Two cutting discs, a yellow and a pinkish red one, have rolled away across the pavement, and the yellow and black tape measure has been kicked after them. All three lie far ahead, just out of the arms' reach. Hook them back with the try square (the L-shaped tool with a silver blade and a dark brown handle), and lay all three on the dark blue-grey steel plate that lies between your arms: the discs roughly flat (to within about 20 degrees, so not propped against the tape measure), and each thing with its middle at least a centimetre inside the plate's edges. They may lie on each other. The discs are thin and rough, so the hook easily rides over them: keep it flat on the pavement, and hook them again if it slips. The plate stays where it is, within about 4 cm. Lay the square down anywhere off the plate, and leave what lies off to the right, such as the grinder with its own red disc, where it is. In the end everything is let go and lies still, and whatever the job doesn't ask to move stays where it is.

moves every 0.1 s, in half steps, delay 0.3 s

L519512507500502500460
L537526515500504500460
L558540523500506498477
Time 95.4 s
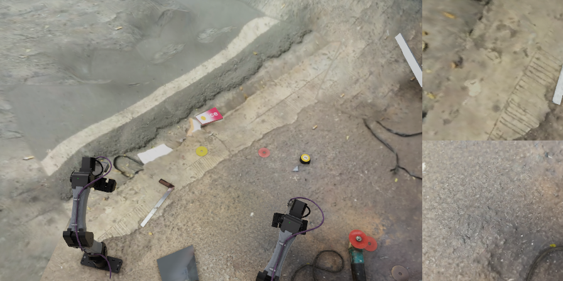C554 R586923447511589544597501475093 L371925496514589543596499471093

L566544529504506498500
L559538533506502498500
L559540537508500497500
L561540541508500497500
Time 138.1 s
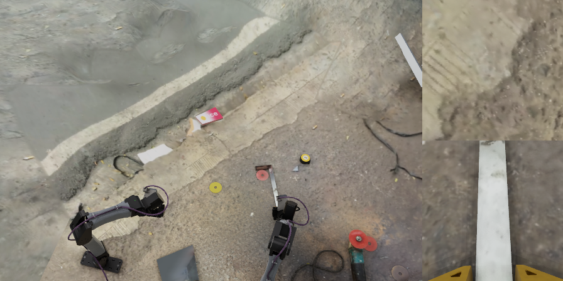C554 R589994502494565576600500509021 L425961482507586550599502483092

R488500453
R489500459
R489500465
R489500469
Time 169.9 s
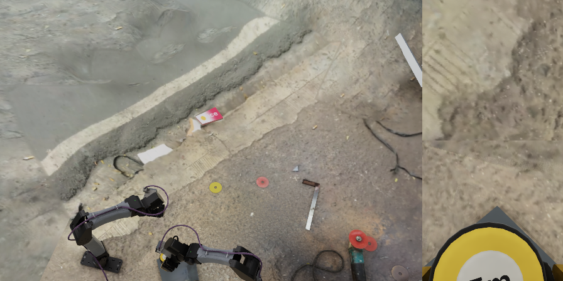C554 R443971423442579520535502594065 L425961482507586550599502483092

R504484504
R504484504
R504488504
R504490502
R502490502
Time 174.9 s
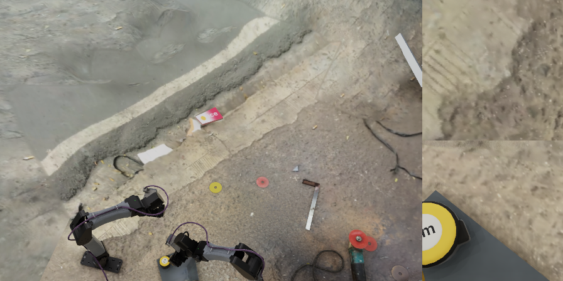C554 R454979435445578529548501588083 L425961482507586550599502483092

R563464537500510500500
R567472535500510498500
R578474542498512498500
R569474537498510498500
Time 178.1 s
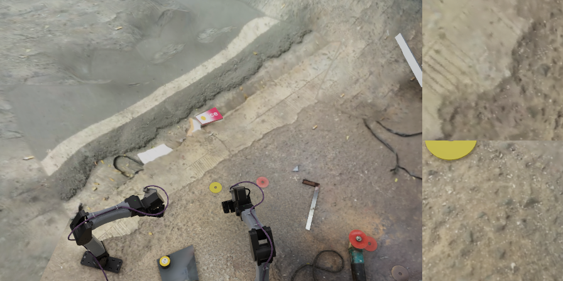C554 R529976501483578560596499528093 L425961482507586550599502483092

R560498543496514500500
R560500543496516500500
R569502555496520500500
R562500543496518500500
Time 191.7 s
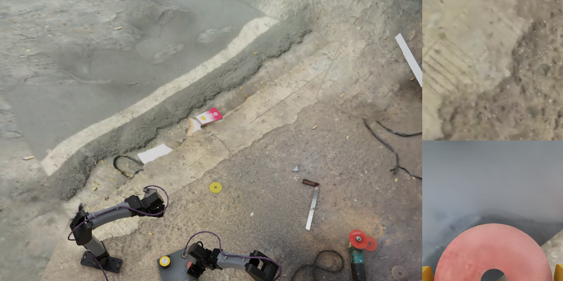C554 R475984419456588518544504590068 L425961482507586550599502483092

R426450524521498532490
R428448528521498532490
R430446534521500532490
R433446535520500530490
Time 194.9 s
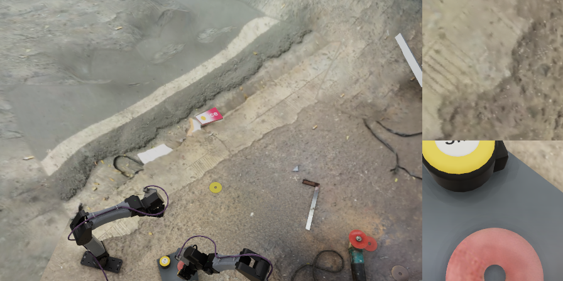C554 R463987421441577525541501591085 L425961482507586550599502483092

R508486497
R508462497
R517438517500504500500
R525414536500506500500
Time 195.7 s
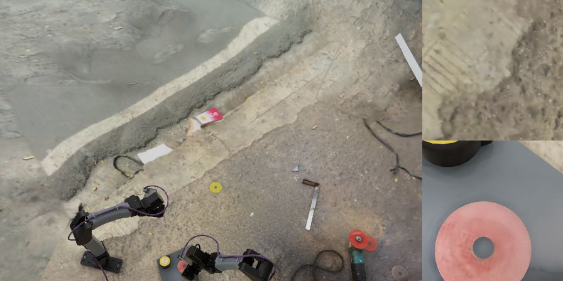C554 R468986423446580526544501590085 L425961482507586550599502483092

R522460552498508500508
R521462559498508502508
R524460574500512502505
R517468559500508500500
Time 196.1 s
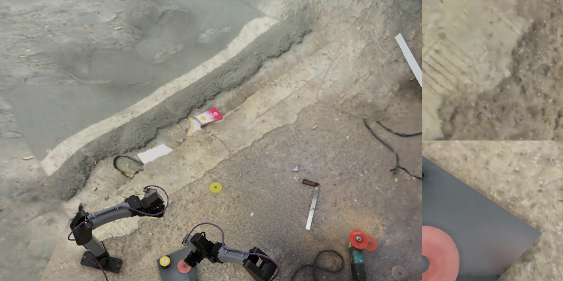C554 R473980436449579532554500584087 L425961482507586550599502483092

R517478557498506498500
R519486561496508498500
R526486576496512498500
R521484561498508498500
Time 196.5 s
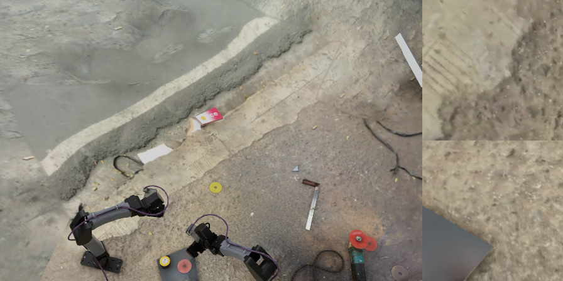C554 R477976447450578538561500579093 L425961482507586550599502483092

R519484559498508498500
R517484563498508500500
R522486578498512500500
R519488561498508500500
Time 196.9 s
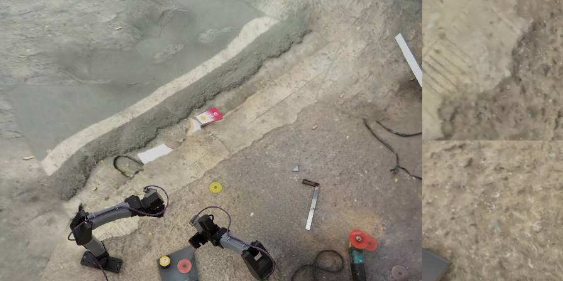C554 R481976458454579542567500574093 L425961482507586550599502483092

R519488561498508498500
R519488563498508498500
R522490580498512500500
R521490563498510500500
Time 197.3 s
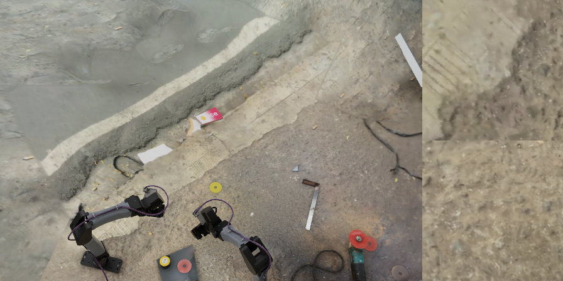C554 R485976469458579545573500568093 L425961482507586550599502483092

R523494560498510498500
R521494565496512498500
R526496580498516498500
R525496564498514498500
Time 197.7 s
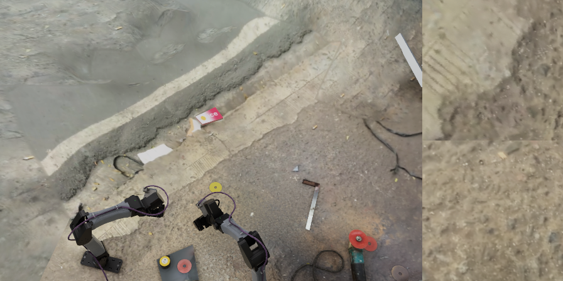C554 R489976481462578549578500562093 L425961482507586550599502483092

R529500562496514498500
R529500566496516498500
R531500584498520498500
R529500564496518498500
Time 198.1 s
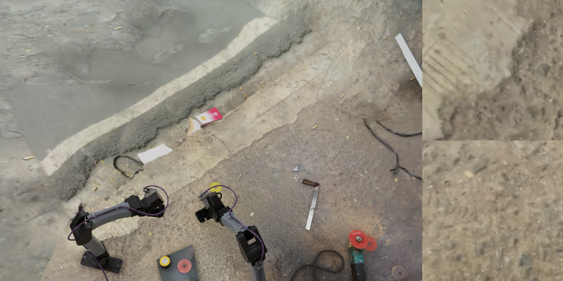C554 R491977492465578551582500557093 L425961482507586550599502483092

R531504564496518498500
R533508566496520498500
R539512581496522498500
R537510563496520496500
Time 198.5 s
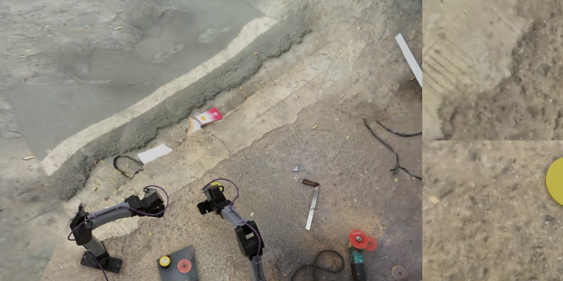C554 R494978503468578554586500551093 L425961482507586550599502483092

R539514561496522496500
R535516559496522496500
R533518566496522496500
R537520559496520496500
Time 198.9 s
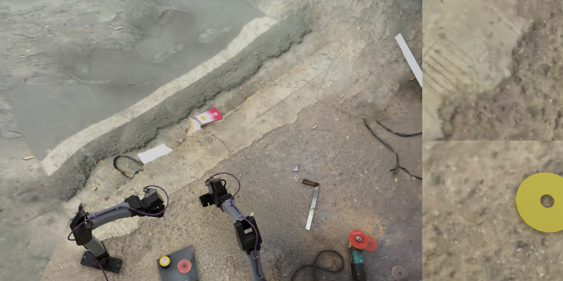C554 R498981514472578556590500545093 L425961482507586550599502483092

R533516536494516496500
R528514526494512496500
R524514522496510496500
R520514524496508496500
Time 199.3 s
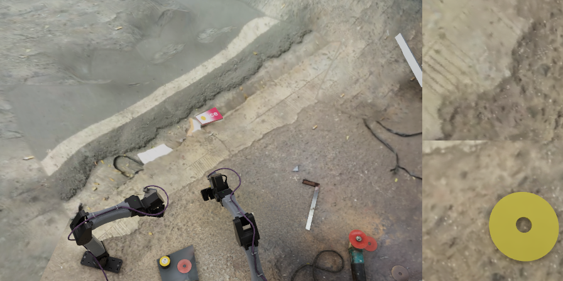C554 R501984524476578558593500538093 L425961482507586550599502483092

R522516522496508496500
R524514520496508496500
R524510518496508498500
R522510518498508498500
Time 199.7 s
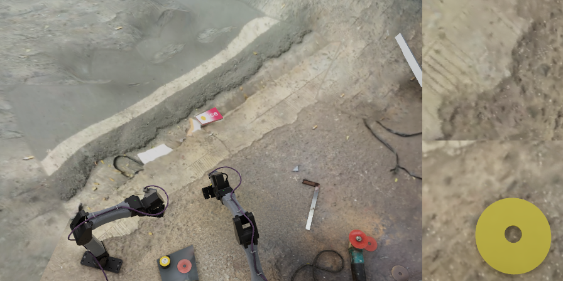C554 R502986527478578558593500536093 L425961482507586550599502483092

R520508519498506498500
R517508515498506498500
R515504513498506498500
R515500509498506498500
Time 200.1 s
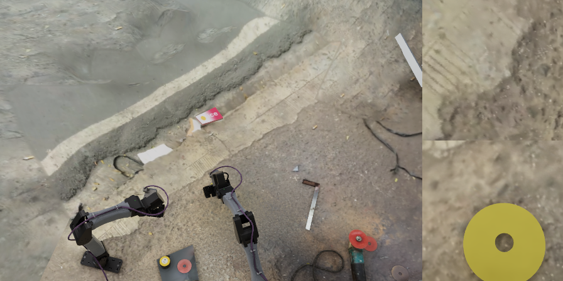C554 R503988530478578558594500534093 L425961482507586550599502483092

R515496509498506498500
R515496507498506498500
R515498507498506498500
R514500505496506496500
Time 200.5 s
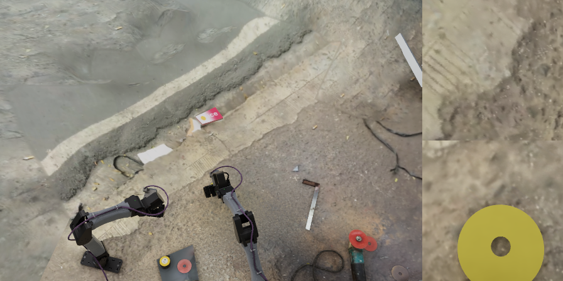C554 R504990531479578558594500534093 L425961482507586550599502483092

R514500503496504496500
R512502499
R508504497
R502504498
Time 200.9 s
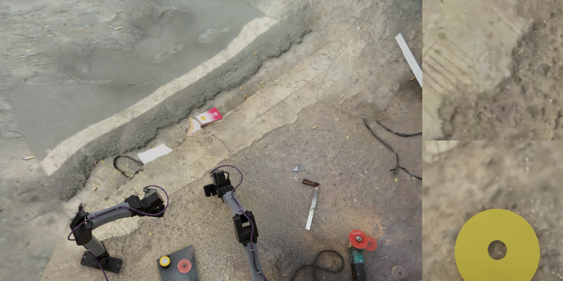C554 R504989532480578559594500533093 L425961482507586550599502483092

hold
hold
R496498500
R496498500
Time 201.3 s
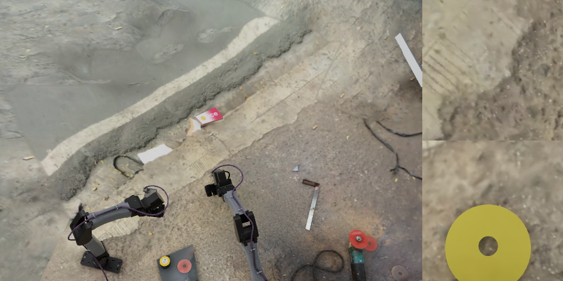C554 R506989532481580557595499532093 L425961482507586550599502483092

R496498500
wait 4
R493512509
R489524515
R490532521
R491530515
R495524512
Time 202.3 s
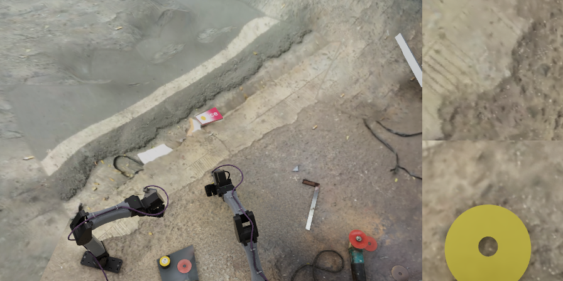C554 R506990532481580557595499532093 L425961482507586550599502483092

R495514510
R495508512
R497508508
R498510506
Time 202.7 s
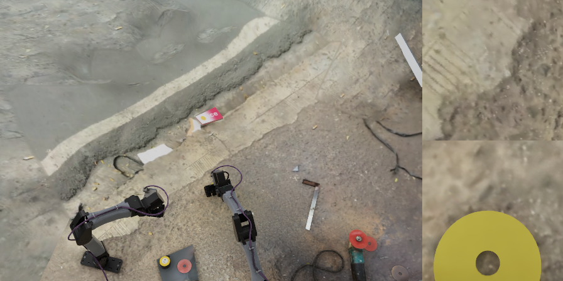C554 R505996534482580557595499532093 L425961482507586550599502483092

R498510504
R498510504
R498512502
R500514500
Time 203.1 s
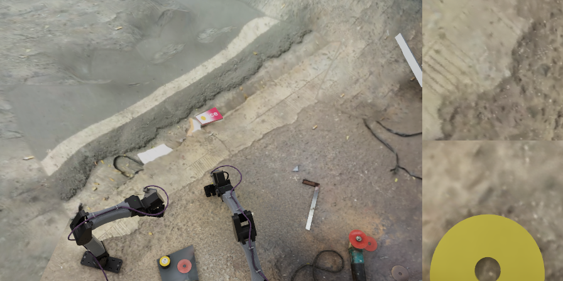C554 R505997535482580557595499532093 L425961482507586550599502483092

R500514498
R500516496
R500512496
R500512496
R502512496
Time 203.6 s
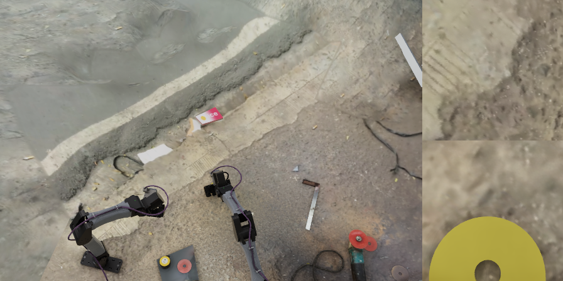C554 R505997535481580558595499532093 L425961482507586550599502483092

R502512496
R502512494
R503512492
R505512490
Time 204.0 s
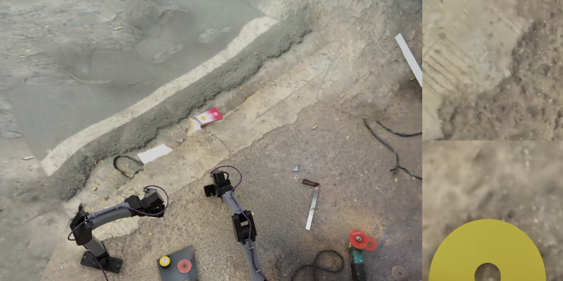C554 R505997536481579558595499532093 L425961482507586550599502483092

R505512488494500498500
R505512486494498496500
R505512486494498496500
R505510486494498496500
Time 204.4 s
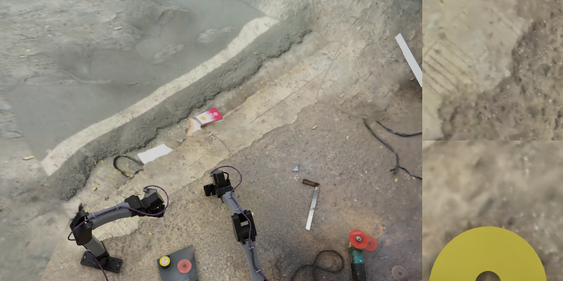C554 R504997537480577560595500531093 L425961482507586550599502483092

R505510486494500496500
R503510486492498497500
R503508488494500496500
R505508490494500496500
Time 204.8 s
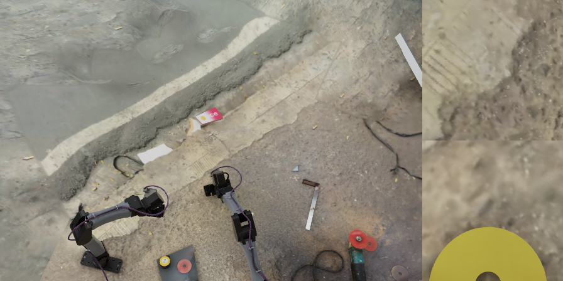C554 R504997537480577561595500531093 L425961482507586550599502483092

R503508490494500496460
R505508490494500496460
R503508492494500498460
R501506492496498498460
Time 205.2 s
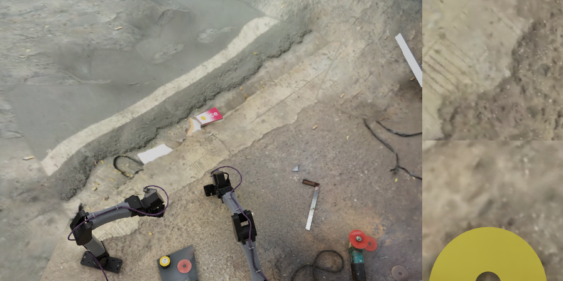C554 R504997536480577561595500531084 L425961482507586550599502483092

R501506492496498498460
R501506492496498498460
R501486492
R501468490
